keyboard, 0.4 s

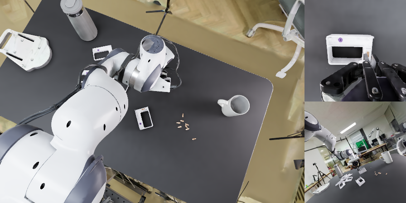R 2 914 294, 0 100 0, -100 0 10, 13. Camera 964, 0 98 20, 100 0 0

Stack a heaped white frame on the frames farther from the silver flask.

> a8 r22 s3 i1 q5 z30
